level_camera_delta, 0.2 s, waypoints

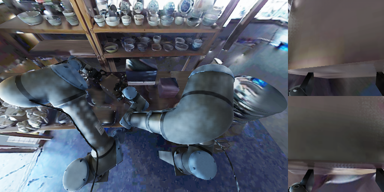R -166 674 448, -33 79 52, 58 -26 77, 88. L -354 676 585, 67 74 -6, -54 43 -72, 88. Camera 760, 3 85 52, 100 -3 0

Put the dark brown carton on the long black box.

R499497501500500500500 L502496500500500500500
